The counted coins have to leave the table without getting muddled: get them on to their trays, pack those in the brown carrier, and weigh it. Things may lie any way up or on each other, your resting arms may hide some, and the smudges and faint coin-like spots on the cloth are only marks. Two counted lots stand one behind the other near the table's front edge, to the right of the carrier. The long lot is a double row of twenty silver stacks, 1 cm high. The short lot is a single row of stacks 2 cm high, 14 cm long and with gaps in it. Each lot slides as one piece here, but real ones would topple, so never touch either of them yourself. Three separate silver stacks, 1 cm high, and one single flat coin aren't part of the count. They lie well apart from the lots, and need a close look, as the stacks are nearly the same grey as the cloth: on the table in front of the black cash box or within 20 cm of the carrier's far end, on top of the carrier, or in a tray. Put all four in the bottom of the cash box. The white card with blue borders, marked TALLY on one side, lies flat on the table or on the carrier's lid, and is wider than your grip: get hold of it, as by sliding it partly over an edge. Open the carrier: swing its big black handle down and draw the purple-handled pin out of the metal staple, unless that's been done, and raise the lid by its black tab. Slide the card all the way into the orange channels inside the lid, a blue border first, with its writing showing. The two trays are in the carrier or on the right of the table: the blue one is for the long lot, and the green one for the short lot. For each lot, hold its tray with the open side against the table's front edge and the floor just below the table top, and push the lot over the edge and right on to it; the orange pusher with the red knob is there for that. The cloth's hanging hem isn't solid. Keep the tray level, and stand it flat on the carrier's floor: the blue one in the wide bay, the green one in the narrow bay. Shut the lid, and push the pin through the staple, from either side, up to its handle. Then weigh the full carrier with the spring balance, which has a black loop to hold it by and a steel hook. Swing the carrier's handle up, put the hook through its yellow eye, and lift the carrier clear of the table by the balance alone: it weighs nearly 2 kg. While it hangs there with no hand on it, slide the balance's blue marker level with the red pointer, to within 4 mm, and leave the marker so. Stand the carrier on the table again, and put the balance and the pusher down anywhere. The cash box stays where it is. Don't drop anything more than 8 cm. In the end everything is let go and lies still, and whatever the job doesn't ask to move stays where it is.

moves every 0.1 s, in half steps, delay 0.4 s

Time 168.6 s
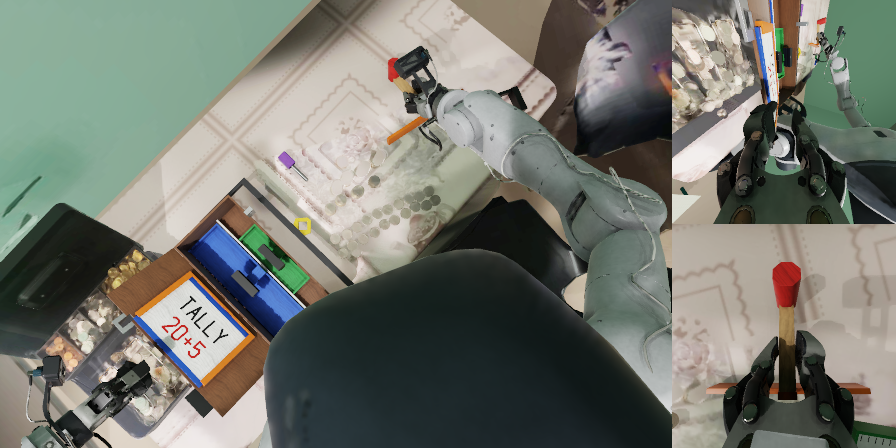C581 R540759371462574555582500557021e602673280 L416712222558551563536414536018e412625136

R503502499
R503502499
R499492496 L507500509501502503534
R499480491 L513502517504506506534
R496472492 L518500526506508507523
R498470495502500501490 L520502527504508506506
R498470495 L520502527504506506500
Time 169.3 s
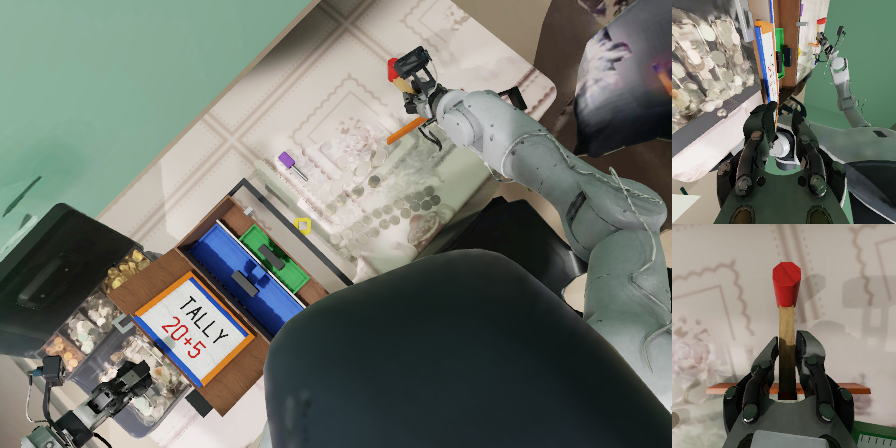C581 R540759371462574555582500557021e603672279 L416712222558551563536414536023e411625136

R496468494503498503490 L518502526505506508500
R496468494 L518500526505508508500
R499474497 L517500523504508506500
R493484489 L517500523502506505500
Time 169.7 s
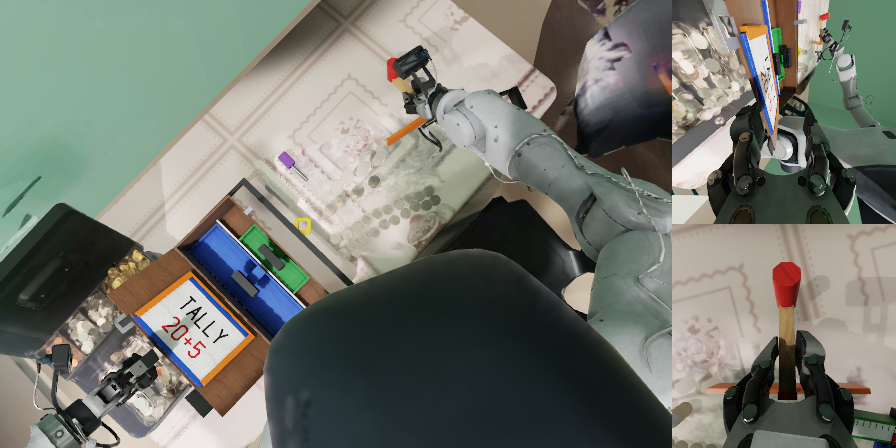C581 R539755369462575555582500557021e606671279 L419713226559552562541415532052e410626138

R487488483502498501490 L517502523504506506500
R482492474503496503490 L519500524506506507500e482496519
R486494474 L519500524504508506500e482494521
R486496474502496501490 L520502522502508505500
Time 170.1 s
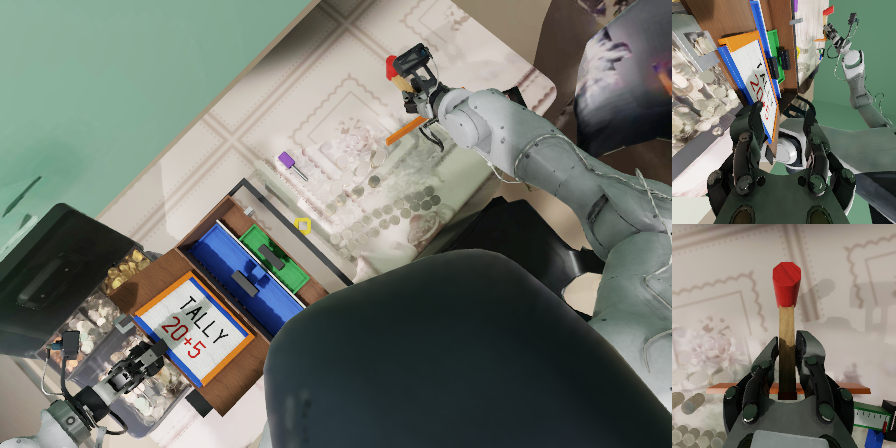C581 R538750368461574555582500558021e609669278 L422713230559553561547416528052e409626139

R486494476504496501490 L519502524504506506500
R486496476503496503490 L519502524504508506500
R486496474 L519502524504508506500
R486496476504496501490 L518500526505506508500
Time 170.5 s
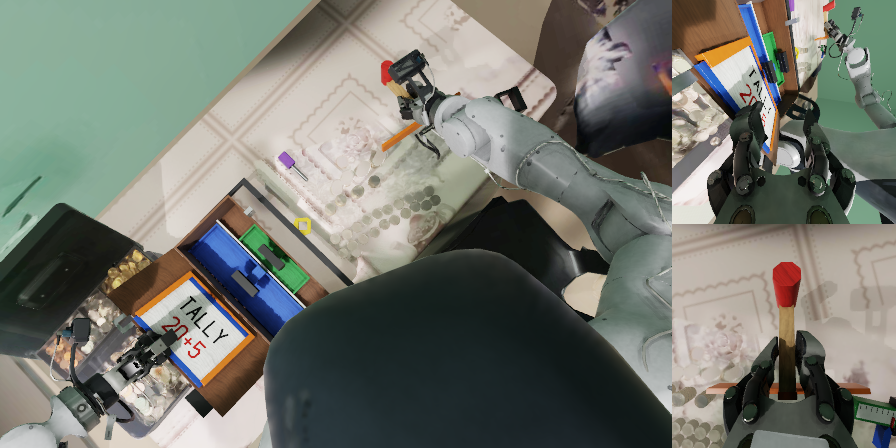C581 R535748363459572556581500559021e611669277 L425713235559554560552418523052e406626142

R484494475 L519500524504506508500
R484496473502496501490 L521500525504508506500
R484494475501496503490 L518502526506508507500
R486494476503496503490e507510486 L519502524504508506500
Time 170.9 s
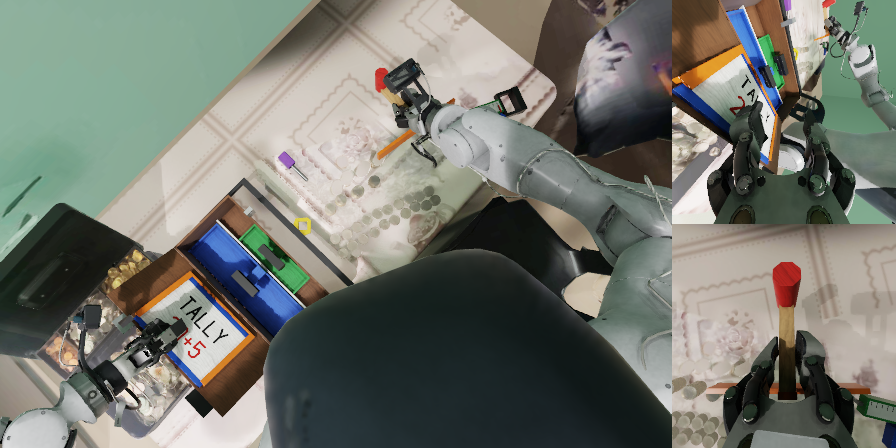C581 R532747359456571556579501561021e613669276 L429714240559555559557420519052e404627145

R486496476e507510486 L519502524504506506500
R484496473501498503490 L519500524504506506500
R482494474504496501490 L520500522504508506500
R491496484 L512500515503506503500
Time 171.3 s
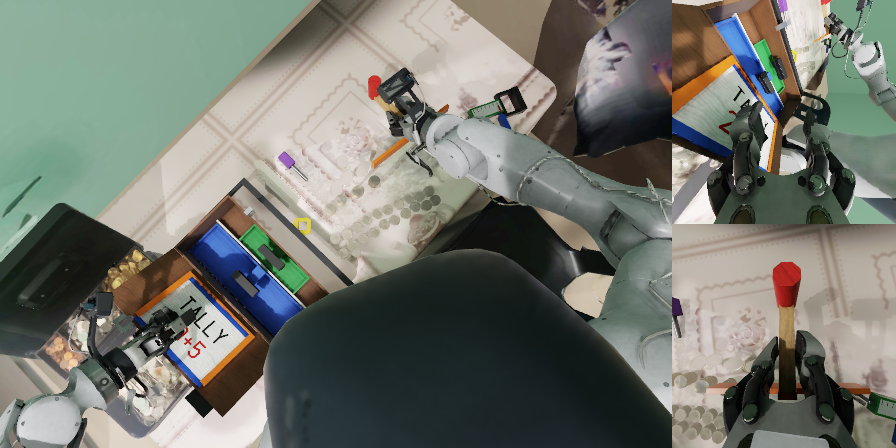C581 R528746354454569556577501563021e614669274 L432714244559556558561422514052e401627148

R491498484 L512500515502504505500
R490496481501498503490 L514502520504504506500
R484494475503496503490 L521500525506508507500e484494532
R484496473 L519502524504508506500
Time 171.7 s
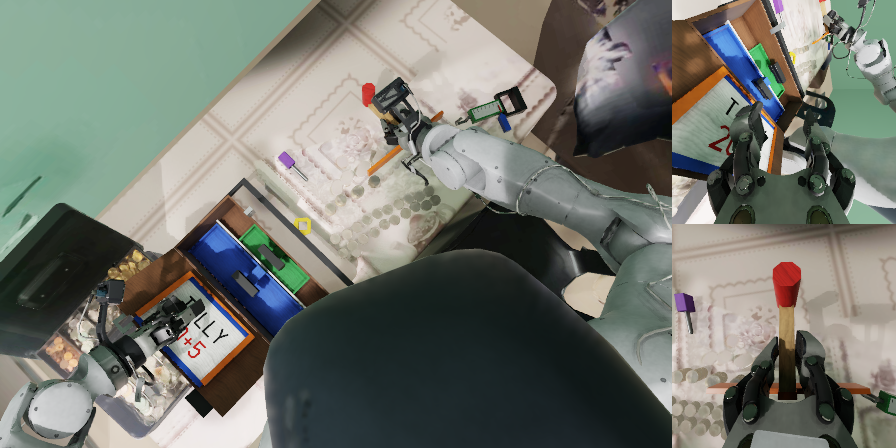C581 R525745349452567556576500565021e615671273 L435715248559557557565424509052e399627153

R484494473504496501490 L520502522504508508500
R482494472503494503490 L520502522504508508500
R484496475 L521500525504508506500
R486496476502498501490 L519500524504506506500
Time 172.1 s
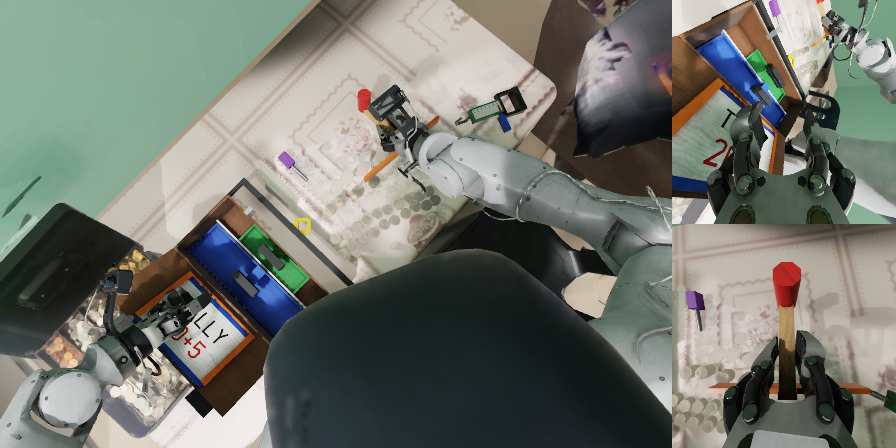C581 R522744346451566556575500566021e615671272 L438715253559558557568427505052e396627157

R489496483 L512500513503504503500
R488496481501496503490 L512500513503504503500
R486494480 L514502520504506506500
R484494475503496503490 L519502524504508508500
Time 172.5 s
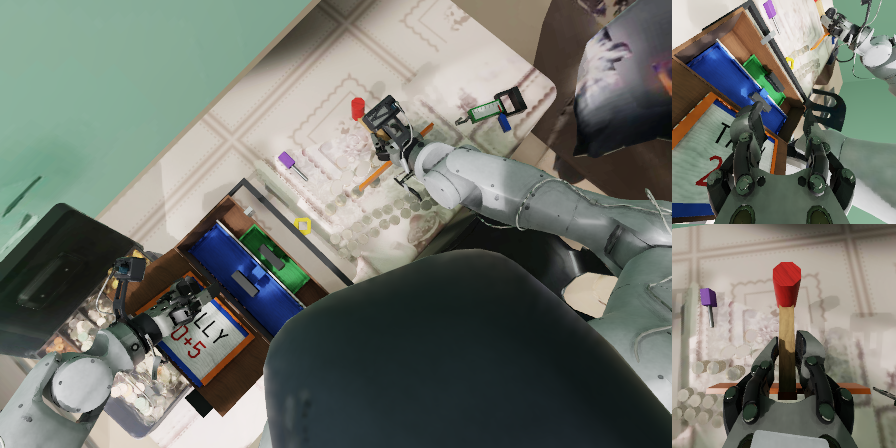C581 R519743341448565556574500567021e616671271 L441715257558560555572430500052e394627162

R482494474503496503490 L521502525504508506500
R482496472504496501490 L521500525506508507500
R482494474 L516502525505506508500
R481494472503496503490 L516500525504506506500
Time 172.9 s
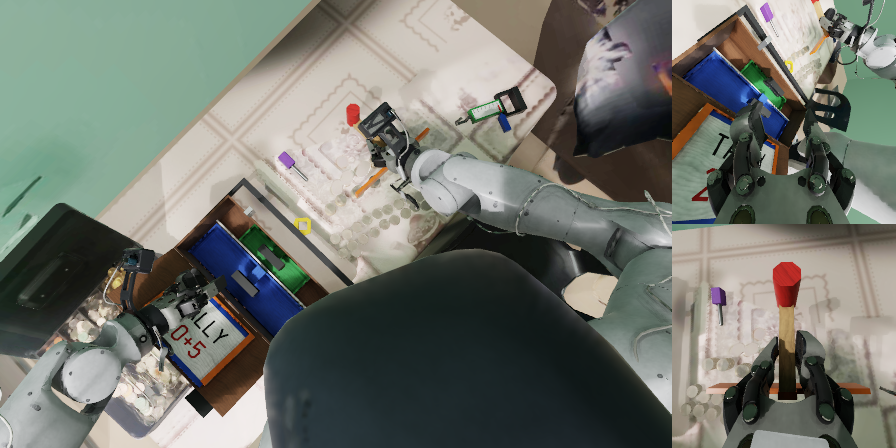C581 R516742337446563556573501569021e616672270 L444716260558560555574433496052e392627167

R479494471503496503490 L519498524504508506500
R488498481 L511500517502504505500
R487496483501496503490 L511500517502504505500
R486494480 L516500521504506506500
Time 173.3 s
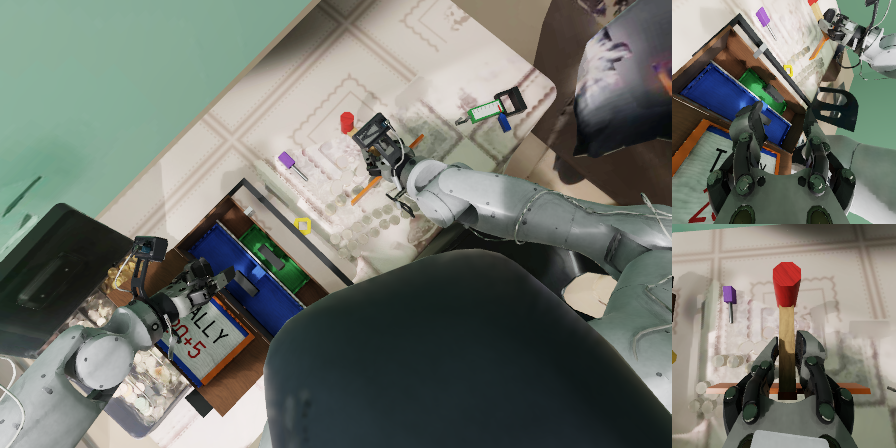C581 R513741332445562556571500570021e616672269 L447717265557562554577437491052e391626173

R482494474501496503490e498512489 L518500526506508507500
R481494472503496503490e498514487 L516500525506508507500
R479494471 L517502523504506506500e499508527
R481494472501496503490 L517502523504506508500e499510525
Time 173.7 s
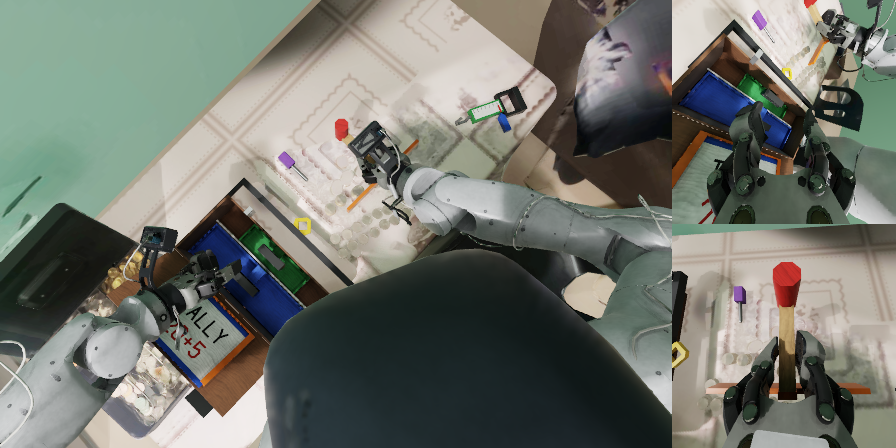C581 R511740329443560556570500572021e616673269 L450717268557563553579440487052e390626179

R478492473503494503490 L518504521504508508500
R480492473 L519502524504508506500
R485496482 L512502515
R493498491 L512502515503504503500
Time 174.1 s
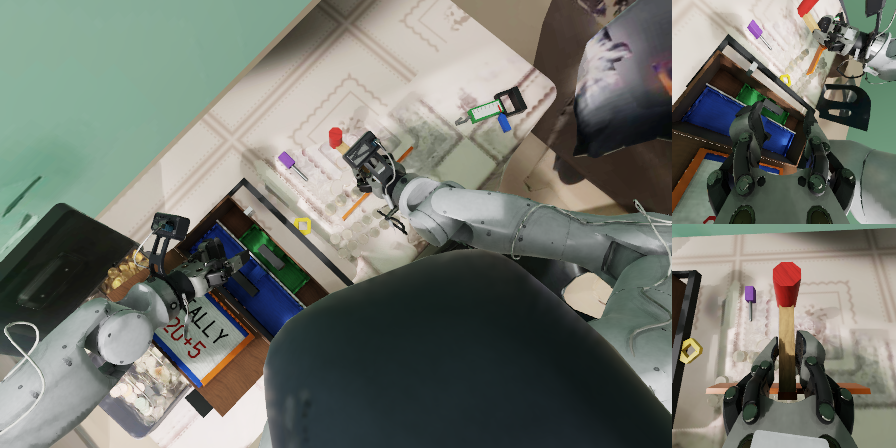C581 R507739324441559556568500573021e616675267 L453717273556564553581444481052e389627185

L512504519504506506500
L518502526505506508500
L518502526505506508500
L521500525504508506500
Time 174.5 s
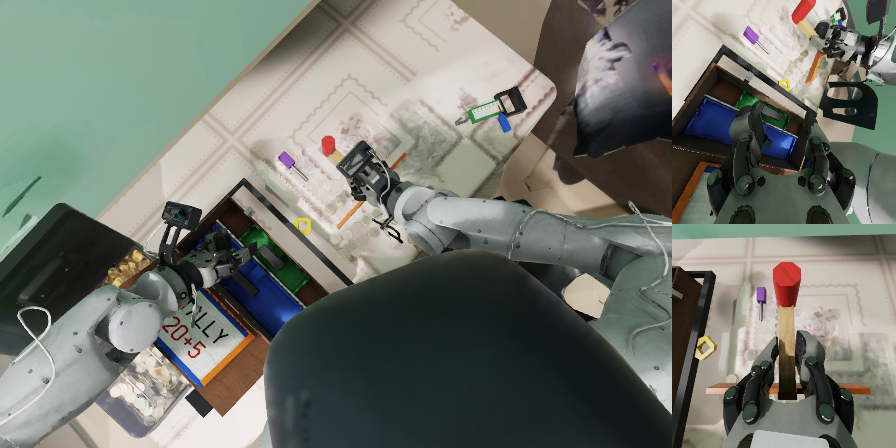C581 R505738320439557555567500574021e615676267 L456717277556564552582447477052e389628190

L518502526504508506500
L518502526504506508500
L515502523504506506500
L517500523504506506500
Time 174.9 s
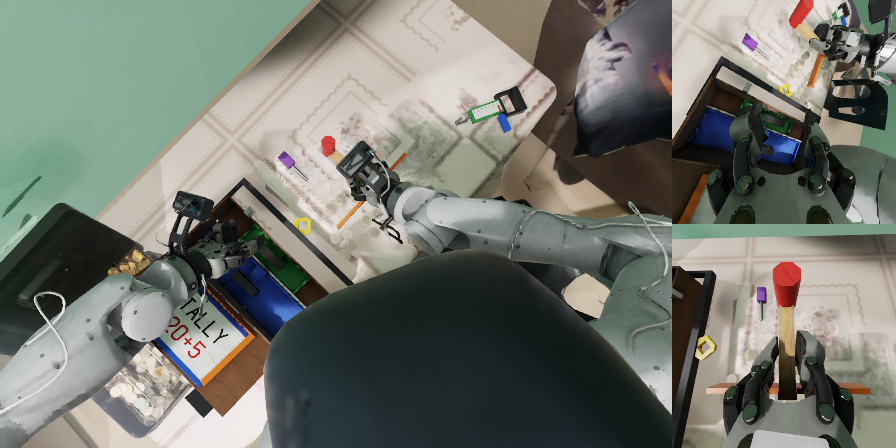C581 R504738320439557555567500574021e615676267 L459718281555566552583452472052e389628196

L516502525505506508500
L521500525506508507500e506512525
L518500526506508507500e506512524
L516504525504506508500
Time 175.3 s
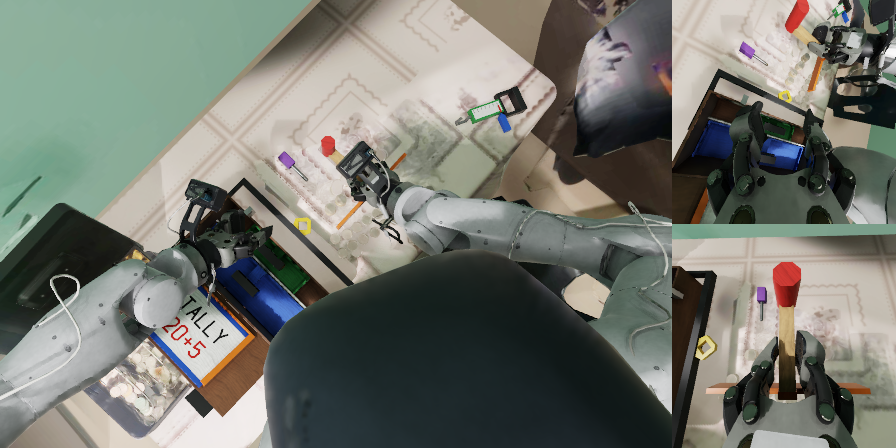C581 R504738320439557555567500574021e615676267 L462718286554567551584457468052e390629202

L519502524504508508500
L521502525504508506500
L515500523504506506500
L515500523504506506500
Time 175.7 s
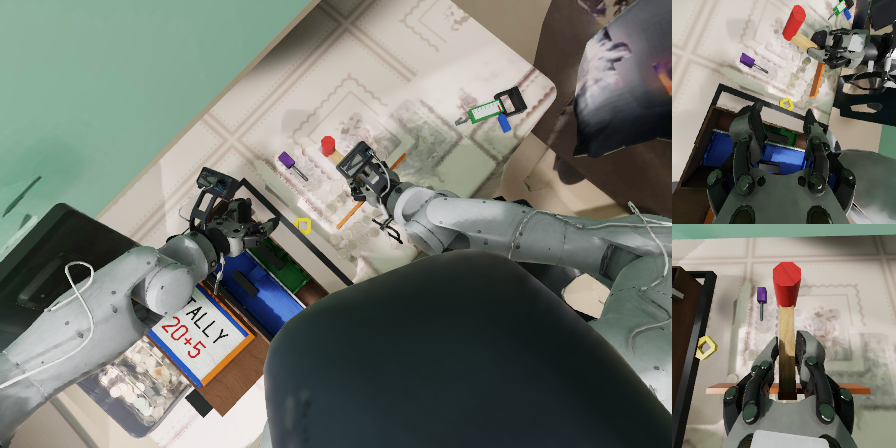C581 R504738320439557555567500574021e615676267 L465719291553568551584462462052e392630207

L516502525504506508500
L518500528505506508500
L519500528506508507500
L518500526506508507500
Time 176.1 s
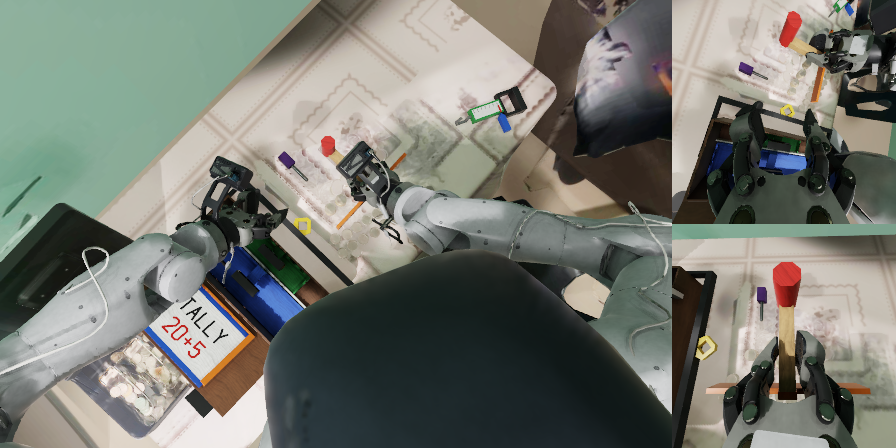C581 R504738320439557555567500574021e615676267 L469719295553569550584467457052e394630213

L518500526505508508500
L518500526504506508500e513512524
L516500525504506506500e512512519
L518502521504506506500
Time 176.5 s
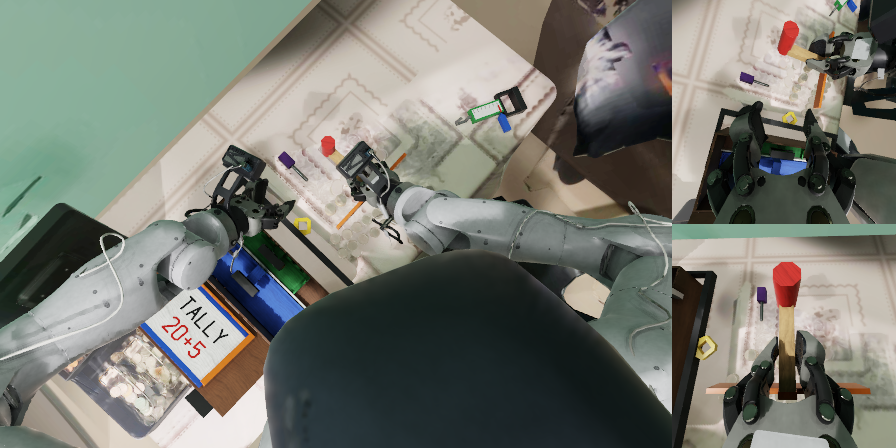C581 R504738320439557555567500574021e615676267 L472720300551570550584472453052e396631219

L518504521504506506500
L521502525504506506500
L518502528504506508500
L518502526505508508500
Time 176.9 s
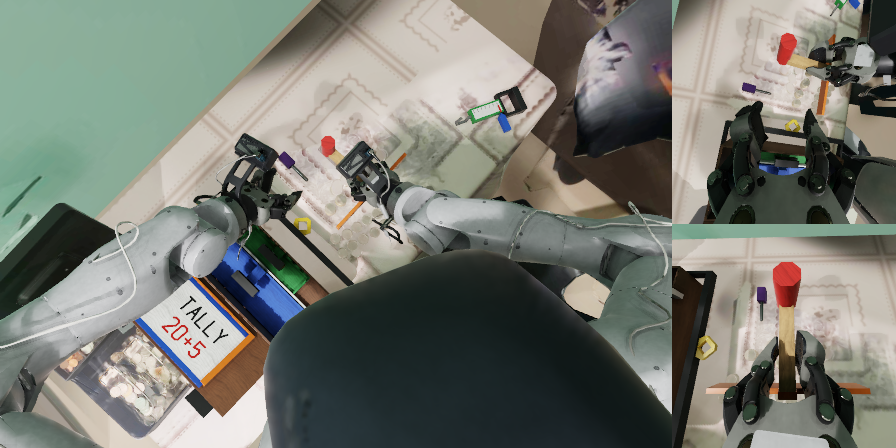C581 R504738320439557555567499574021e615676267 L475720304550571550583478448052e399632224

L518498528506508507500
L518500526504506506500
L517500523504506506500
L516500521504506506500
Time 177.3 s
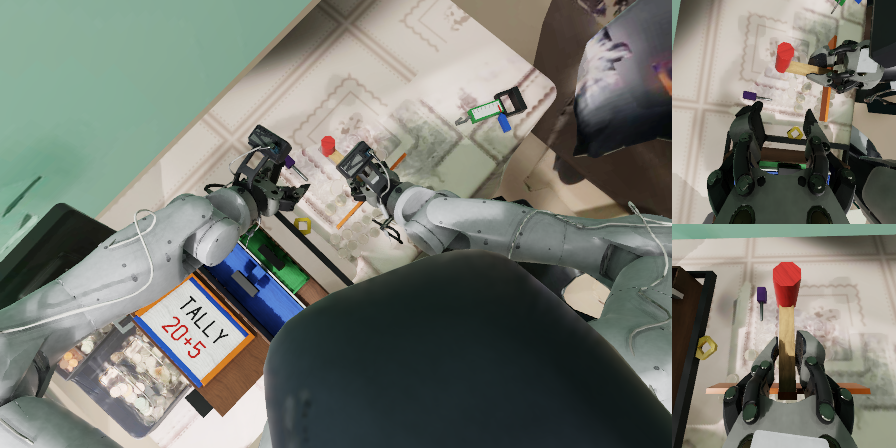C581 R504738320439557555567499574021e615676267 L479721309549572549581483444052e402633229

L514500520504506506500
L512498519504504506500
L511498517502504505500e511510510
L512498515502504505500e510510508
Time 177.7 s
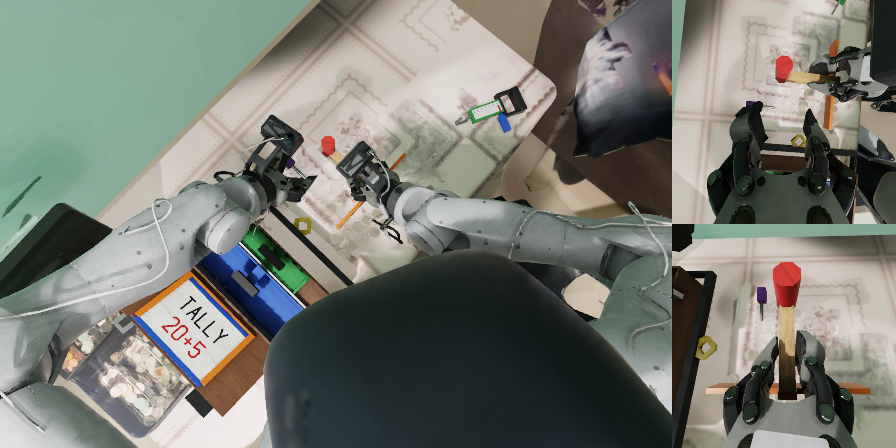C581 R504738320439557555567499574021e615676267 L482721313548573549579488440052e405633233

L512500513
L511502510501504503500
L507502511
L507502509503504503500
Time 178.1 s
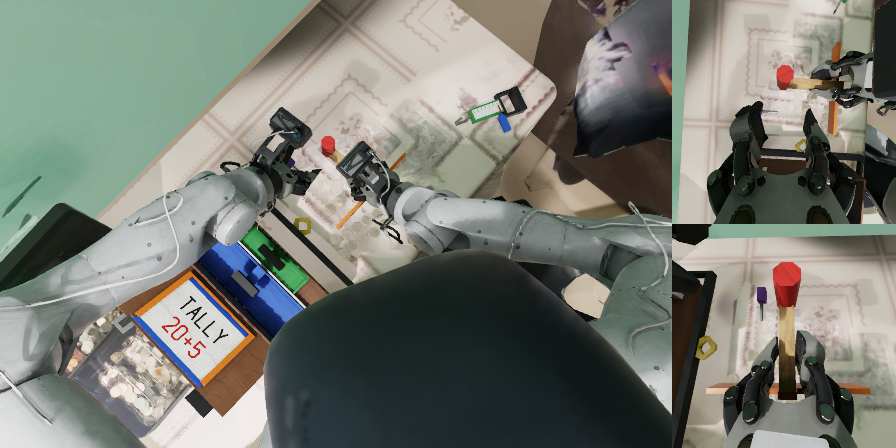C581 R504738320439557555567499574021e615676267 L484721317546573550578493438052e408633236

L507500509
L508500507
L507500509501502503500
L507500509
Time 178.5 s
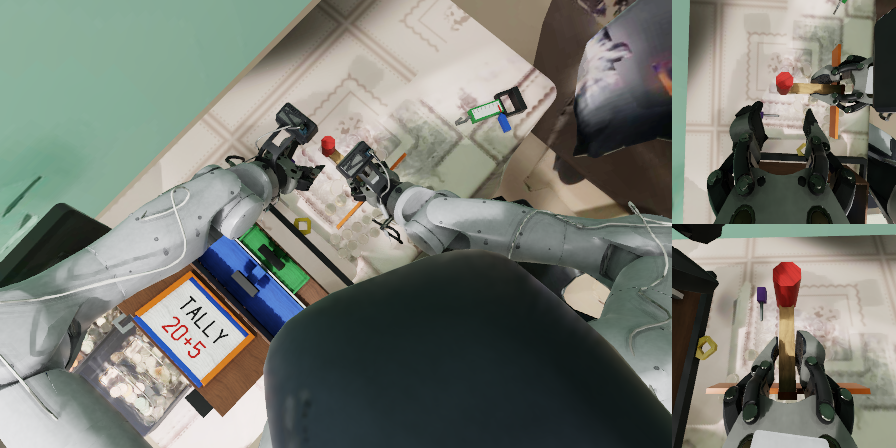C581 R504738320439557555567499574021e615676267 L486721319546574549577495436052e409634238

L507500509503504503500
L507500511
L507500509
L507500509501502503500
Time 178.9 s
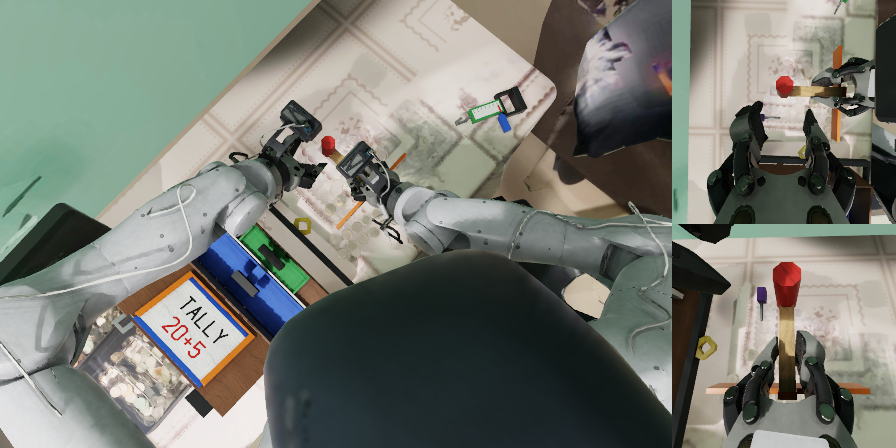C581 R504738320439557555567499574021e615676267 L487722320546574549576496435052e411634239

L507500509503504503500
L506498507
L503498503
hold
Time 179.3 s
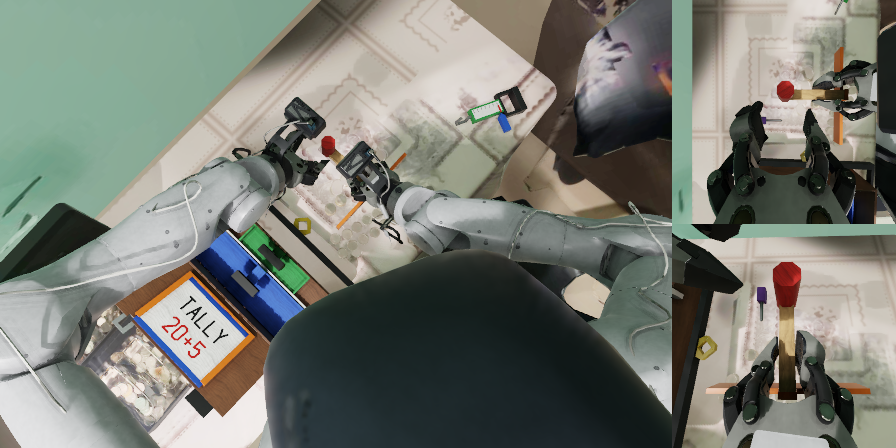C581 R504738320439557555567499574021e615676267 L488722322545574550575498434052e412634241

hold
hold
L505508508
L510516512
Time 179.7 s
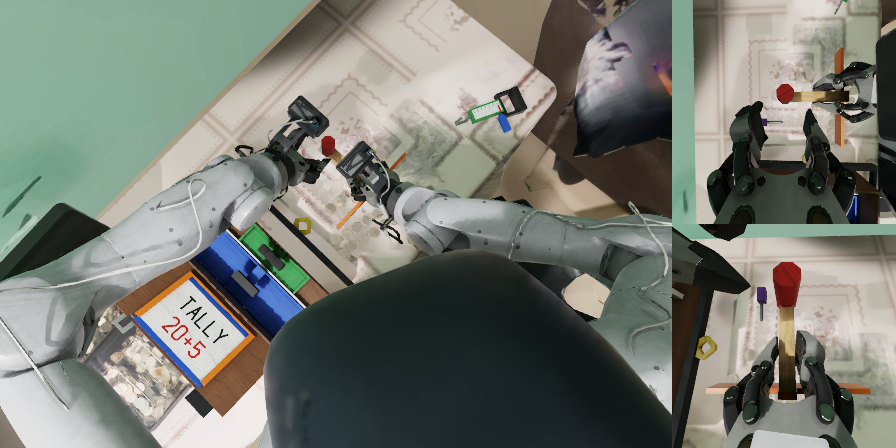C581 R504738320439557555567499574021e615676267 L489722322545574550574500433052e413635242

L513520511
L512518507
L510516508
L510516508
L510516508
L509514505
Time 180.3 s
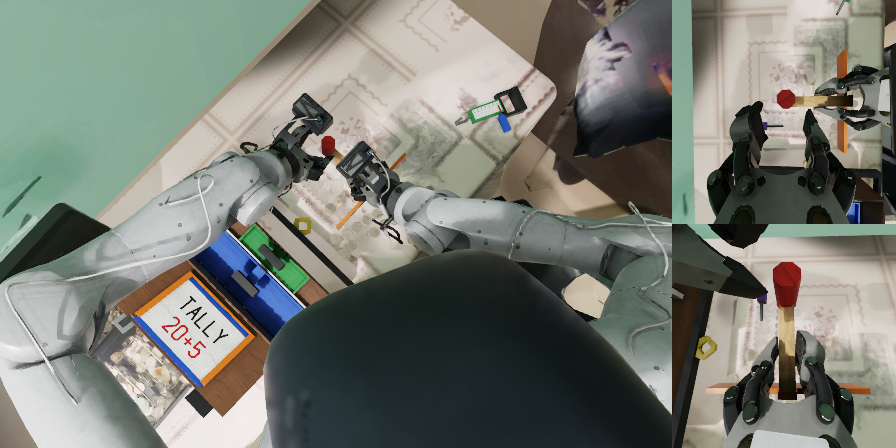C581 R504738320439557555567499574021e615676267 L490724325545574550574500433052e416636243

L509512505
L507510505
L508508503
L506508502
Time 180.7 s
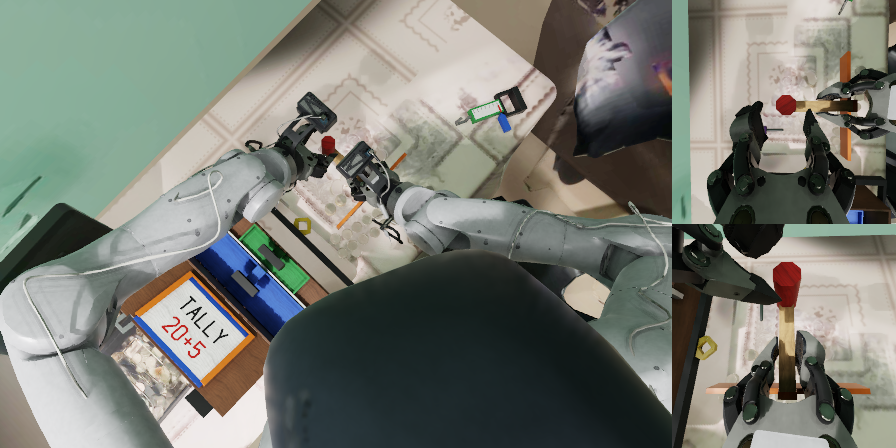C581 R504738320439557555567499574021e615676267 L492727327545574550574500433052e418638245

L506508502497502501500
L505508504
L507508505
L505510504
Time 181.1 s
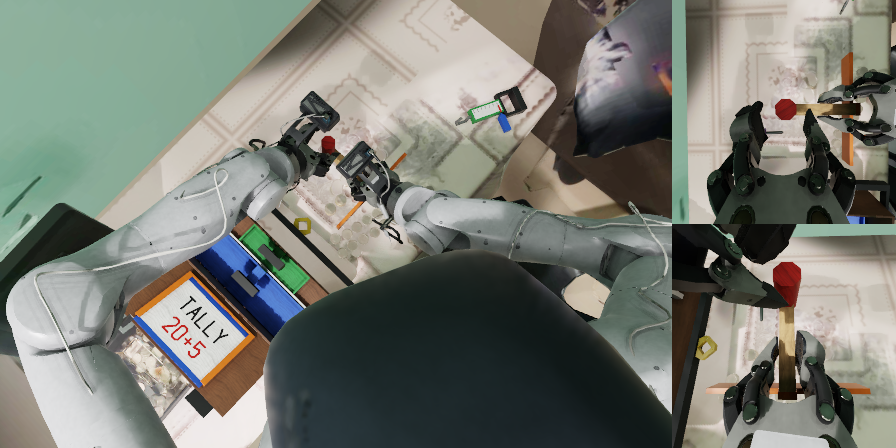C581 R504738320439557555567499574021e615676267 L493728328545574550574500433052e420639246

L506510502
L506510502
L508510503
L508510503
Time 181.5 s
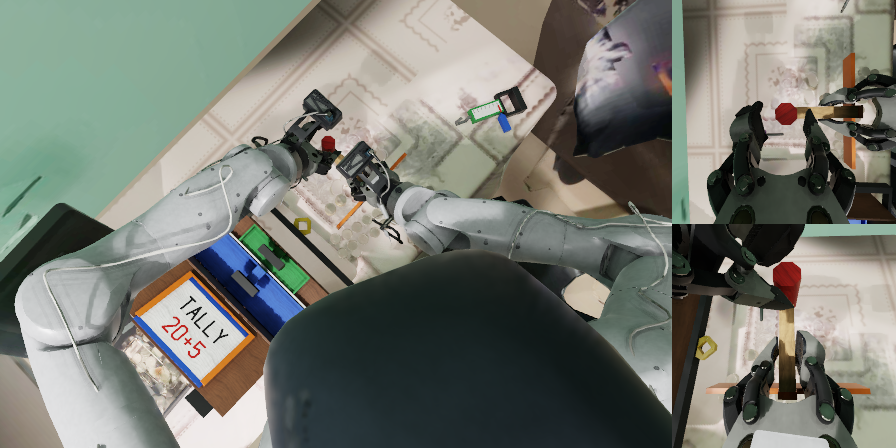C581 R504738320439557555567499574021e615676267 L494730329545575549574500432052e422640247

L506508502
L504506501500500500460
L503504499500500500460
L503502499500500500460
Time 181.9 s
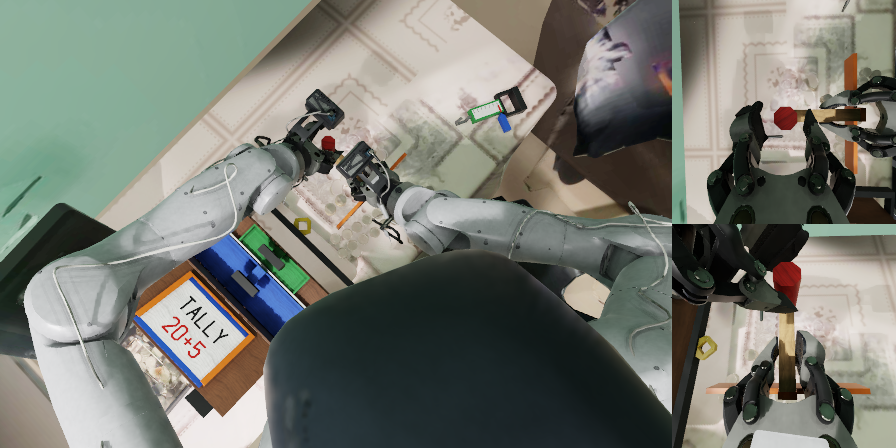C581 R504738320439557555567499574021e615676267 L495731330545575549574500432052e423641248

L500502500500500500471
L500502500500500500471
L500502500500500500471
hold
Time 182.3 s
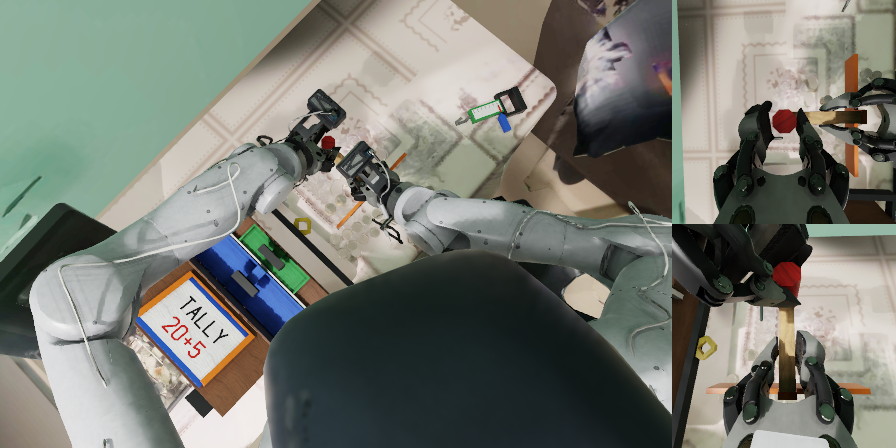C581 R504738320439557555567499574021e615676267 L496732330545575549574500432030e424642248

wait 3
R500500500500500500525
R500500500500500500525
R500500500500500500521
R500500500500500500505
hold
hold
